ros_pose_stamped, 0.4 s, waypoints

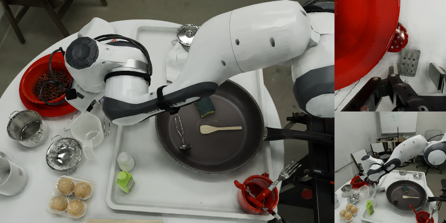R 807 -103 22, 10 -23 -97, -95 -32 -2, 49. Camera 557 303 785, 6 -45 -89, -99 -13 -1
pose: {position: {x: 0.8067, y: -0.1032, z: 0.0220}, orientation: {x: 0.806, y: -0.578, z: 0.111, w: 0.064}}
gripper: {position: 0.0487}

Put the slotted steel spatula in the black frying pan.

pose: {position: {x: 0.8116, y: -0.1052, z: 0.0208}, orientation: {x: 0.802, y: -0.582, z: 0.118, w: 0.061}}
gripper: {position: 0.0485}
